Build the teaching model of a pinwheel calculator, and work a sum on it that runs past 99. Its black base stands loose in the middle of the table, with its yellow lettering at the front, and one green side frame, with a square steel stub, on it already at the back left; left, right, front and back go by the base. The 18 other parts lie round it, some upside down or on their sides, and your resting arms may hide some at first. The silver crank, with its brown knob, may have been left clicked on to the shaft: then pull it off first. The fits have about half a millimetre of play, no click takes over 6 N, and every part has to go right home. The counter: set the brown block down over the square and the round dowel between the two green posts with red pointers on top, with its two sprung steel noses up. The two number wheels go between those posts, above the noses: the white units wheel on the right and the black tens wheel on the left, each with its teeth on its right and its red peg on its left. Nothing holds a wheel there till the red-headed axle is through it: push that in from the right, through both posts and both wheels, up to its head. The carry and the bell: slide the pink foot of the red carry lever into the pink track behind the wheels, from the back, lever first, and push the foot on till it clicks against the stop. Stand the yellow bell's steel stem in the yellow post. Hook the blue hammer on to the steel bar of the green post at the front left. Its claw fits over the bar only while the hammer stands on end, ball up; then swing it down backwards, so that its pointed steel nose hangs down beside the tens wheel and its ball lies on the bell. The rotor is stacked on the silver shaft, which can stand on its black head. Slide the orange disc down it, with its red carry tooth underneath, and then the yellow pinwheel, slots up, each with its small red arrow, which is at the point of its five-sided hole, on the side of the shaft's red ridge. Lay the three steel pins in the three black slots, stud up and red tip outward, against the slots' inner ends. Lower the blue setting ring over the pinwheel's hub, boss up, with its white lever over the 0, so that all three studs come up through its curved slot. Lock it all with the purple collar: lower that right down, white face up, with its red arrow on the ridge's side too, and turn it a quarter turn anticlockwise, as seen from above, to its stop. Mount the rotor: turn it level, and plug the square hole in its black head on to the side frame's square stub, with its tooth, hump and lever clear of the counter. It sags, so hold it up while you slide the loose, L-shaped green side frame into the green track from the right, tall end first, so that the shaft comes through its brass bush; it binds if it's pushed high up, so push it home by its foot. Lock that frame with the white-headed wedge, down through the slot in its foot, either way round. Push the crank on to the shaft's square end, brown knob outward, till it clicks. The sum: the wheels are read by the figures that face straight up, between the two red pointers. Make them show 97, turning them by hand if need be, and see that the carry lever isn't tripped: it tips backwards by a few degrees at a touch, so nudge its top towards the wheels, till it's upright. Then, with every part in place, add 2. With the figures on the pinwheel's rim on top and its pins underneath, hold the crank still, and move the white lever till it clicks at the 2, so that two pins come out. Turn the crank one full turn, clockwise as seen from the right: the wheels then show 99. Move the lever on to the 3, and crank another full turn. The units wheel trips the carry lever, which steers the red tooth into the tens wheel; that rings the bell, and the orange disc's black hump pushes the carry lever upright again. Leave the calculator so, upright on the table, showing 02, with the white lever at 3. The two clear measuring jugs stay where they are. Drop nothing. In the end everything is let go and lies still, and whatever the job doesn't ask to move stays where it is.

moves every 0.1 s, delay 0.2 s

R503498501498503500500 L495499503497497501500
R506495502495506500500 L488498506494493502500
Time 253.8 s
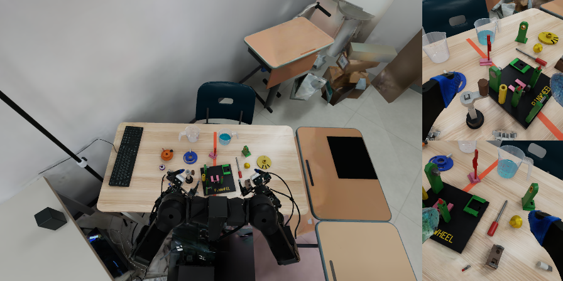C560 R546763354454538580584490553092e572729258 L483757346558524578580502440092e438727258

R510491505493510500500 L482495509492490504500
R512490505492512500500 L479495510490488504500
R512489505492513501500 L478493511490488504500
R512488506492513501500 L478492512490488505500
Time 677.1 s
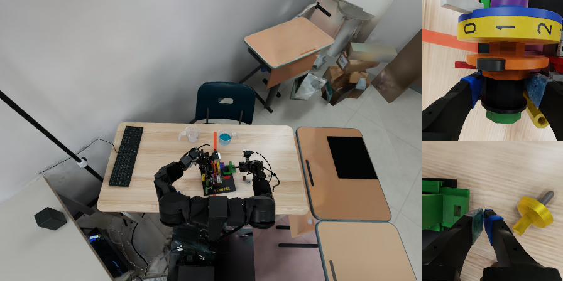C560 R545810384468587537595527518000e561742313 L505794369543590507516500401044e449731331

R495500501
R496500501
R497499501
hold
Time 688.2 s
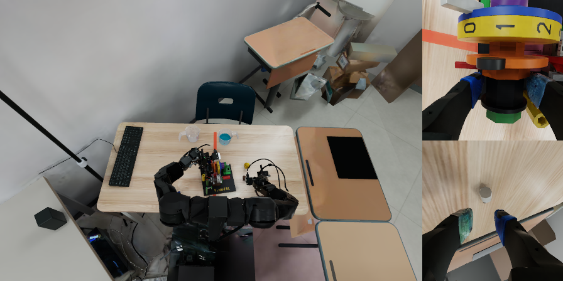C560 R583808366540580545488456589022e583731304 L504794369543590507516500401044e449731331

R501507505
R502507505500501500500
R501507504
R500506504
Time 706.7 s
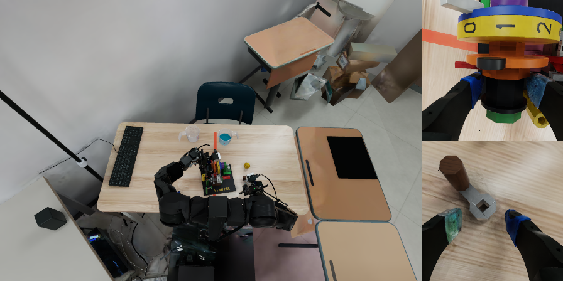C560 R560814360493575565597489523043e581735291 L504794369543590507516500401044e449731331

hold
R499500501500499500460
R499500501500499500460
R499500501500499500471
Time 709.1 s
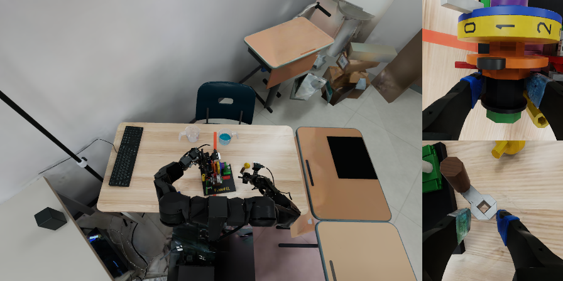C560 R552804366471583548593536493026e582734295 L504794369543590507516500401044e449731331

R492494508492510515490
R494495507491510514490
R493494510492510515490
R494494511492510515490e483511507
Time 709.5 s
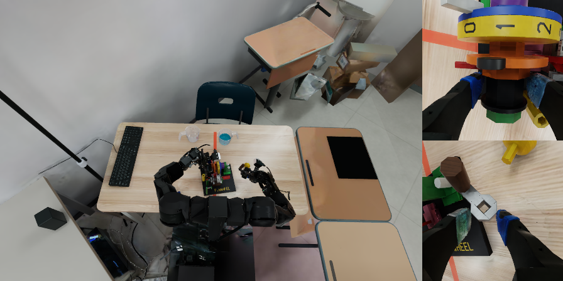C560 R549802369461582543583551479026e579737297 L504794369543590507516500401044e449731331

R494495509491510514490e480512506
R493494509491511515490
R494494509491510515490
R494494509491510514490
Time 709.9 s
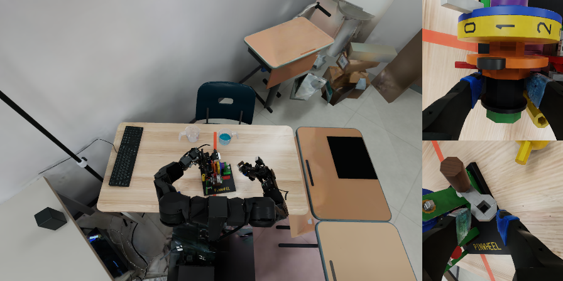C560 R545800373448576538565564460026e572741301 L504794369543590507516500401044e449731331

R493495509491510514490e483506511
R492495508491510515490e480506511
R492494508491511516490
R494494508491511515490
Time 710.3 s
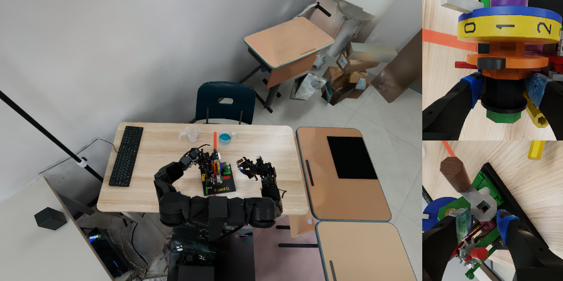C560 R542798376439571536548569446026e568742305 L504794369543590507516500401044e449731331

R493494509491510515490
R489495507492509513490
R488496505493507511490e483503508
R489497504494506509490e482503507
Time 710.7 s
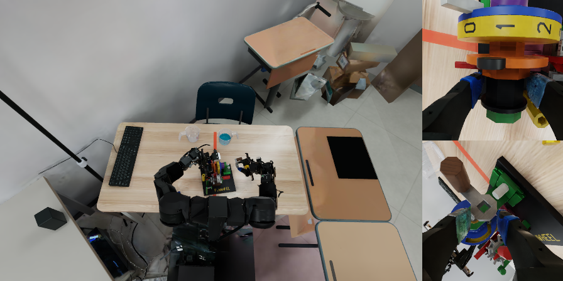C560 R538796379430560537522569431026e563742310 L504794369543590507516500401044e449731331

R493496504497505507490
R496498501499502503490
R495499499
R492499499
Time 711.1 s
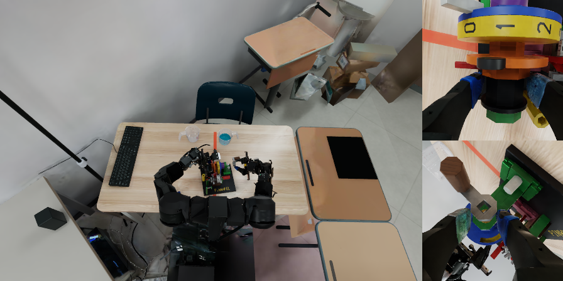C560 R535795380426555539511566426026e558743312 L504794369543590507516500401044e449731331

R493500499e486504499
R494501499e485504499
R495497501
R499498500
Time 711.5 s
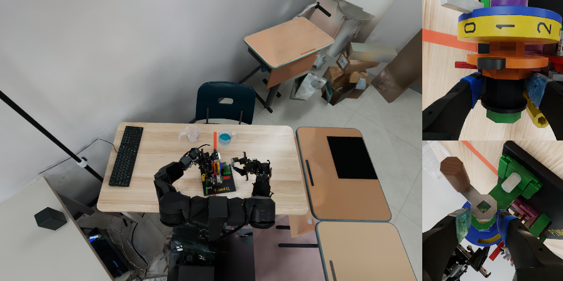C560 R532795379426556538511565425026e555744311 L504794369543590507516500401044e449731331

hold
hold
hold
hold
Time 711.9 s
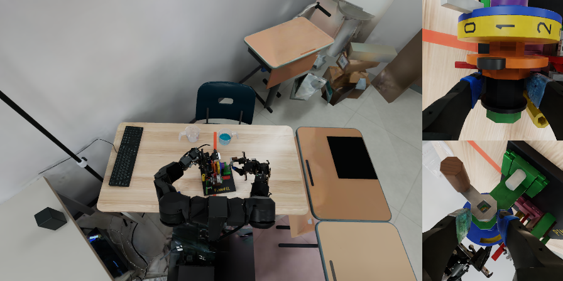C560 R531795380426555539510566426026e554745311 L504794369543590507516500401044e449731331

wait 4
R500500500500501499490
R499500500
R497500500
R497500500
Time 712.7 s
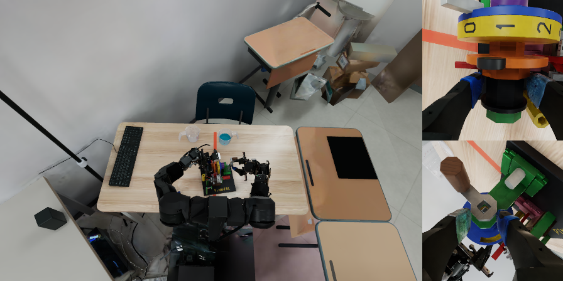C560 R531794379426555539510566425026e554745311 L504794369543590507516500401044e449731331

R497501500
R497501499
R497501499
R497501499
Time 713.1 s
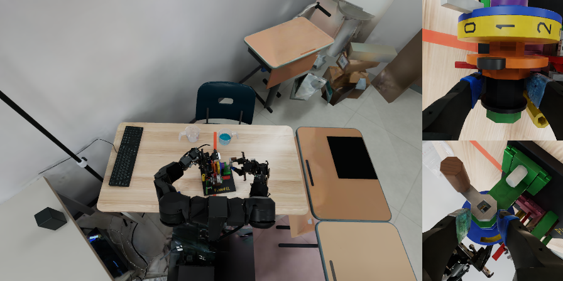C560 R529794379426555539509566425026e553745310 L504794369543590507516500401044e449731331

R497500500
R497501500
R496501500
R496500499
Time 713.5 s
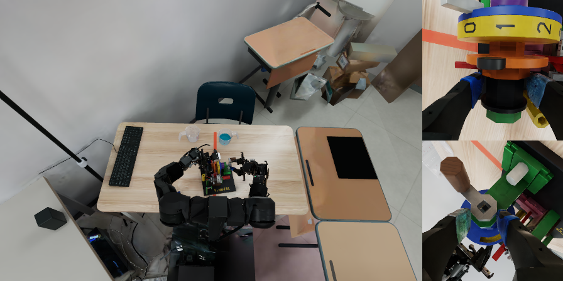C560 R528794379426555539509566425026e552746310 L504794369543590507516500401044e449731331

R496500499
R497500500
R498500500
hold
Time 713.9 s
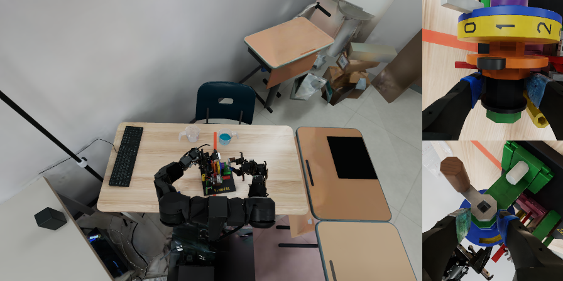C560 R527795379426555539509566425026e551746309 L504794369543590507516500401044e449731331

hold
R496500499
R493500498
R495500498
R494500499
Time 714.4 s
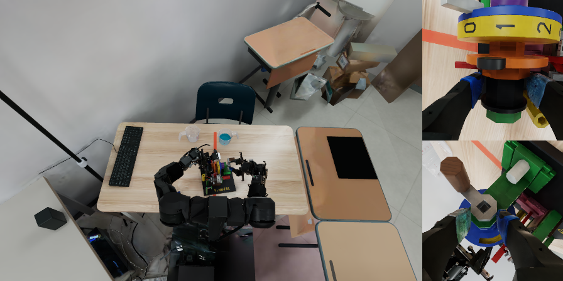C560 R527795379427555539509566425026e551746309 L504794369543590507516500401044e449731331

R492500498
R492499498
R496499498
R498500498
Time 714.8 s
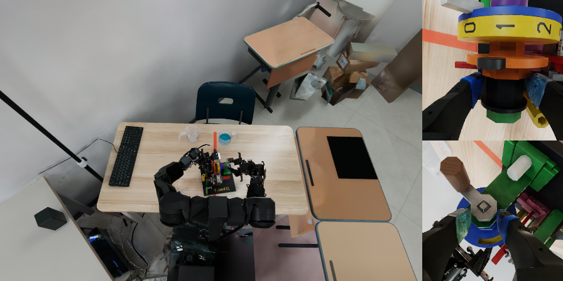C560 R525795378427556540510566425026e549746308 L504794369543590507516500401044e449731331

R498500499
R497499499
R499500500
R500501500
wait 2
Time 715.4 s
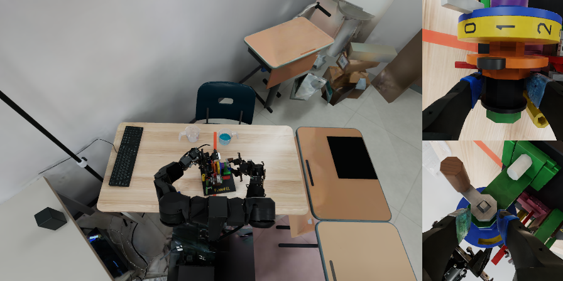C560 R525795378427556540510566425026e549747307 L504794369543590507516500401044e449731331

hold
hold
R500500500500500501514
R500500500500500500512
R500500500500500500509
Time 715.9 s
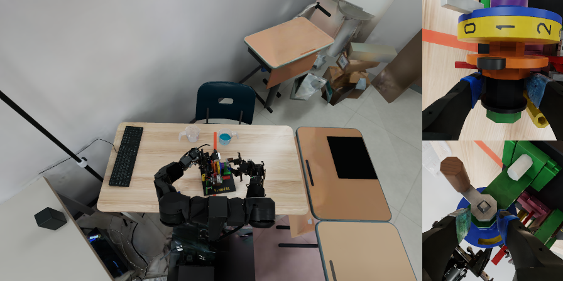C560 R524795378427556540509566425026e549747308 L504794369543590507516500401044e449731331

hold
hold
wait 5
L500500500500500500514
L500500500500500500512
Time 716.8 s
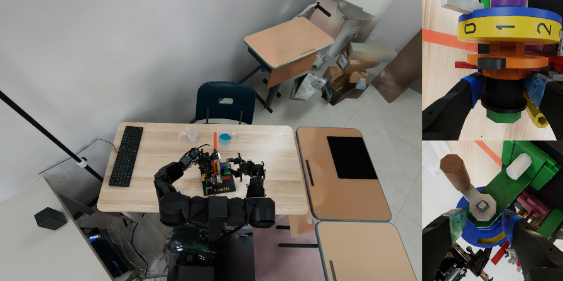C560 R524795378427555539509566425036e549747308 L504794369543590507516500401044e449731331

L500500500500500500509
hold
hold
hold
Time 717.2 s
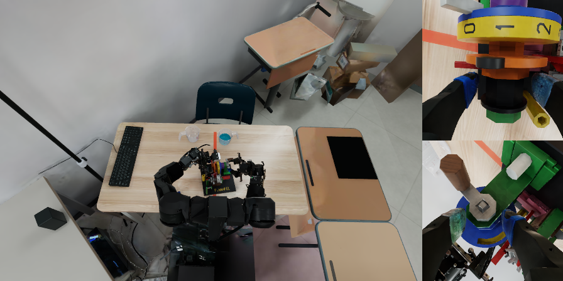C560 R524795378427555539509566425036e549747308 L504794369543590507516500401054e449731331

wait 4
L494488499
L489475498
L485462500501497499500
L486455500501494498500
L484467498501488497500
L482481496500484495500
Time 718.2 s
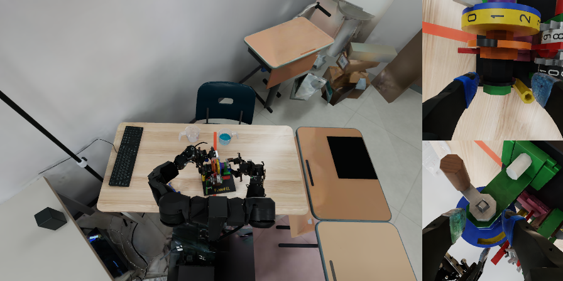C560 R524795378427555539509566425036e549747308 L501784367544589506519497402054e442728329

L480492492498483495500e475493481
L479495490498483495500e477493480
L480494491498483495500
L480496490497483495500
